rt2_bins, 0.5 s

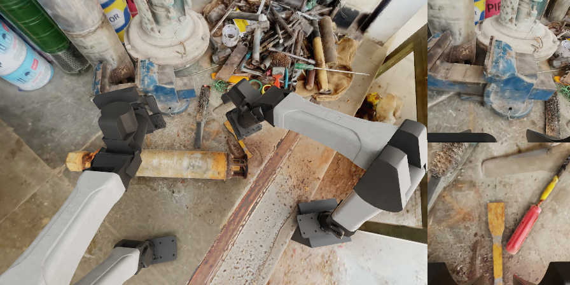R 331 -74 68, 28 12 -95, 34 -94 -2, 38. L 404 238 168, 90 0 -43, 5 -99 10, 74. Camera 98 70 663, 35 -5 -94, -14 -99 0

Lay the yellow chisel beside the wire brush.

0 127 128 128 127 129 128 124 128 128 128 128 128 128 1
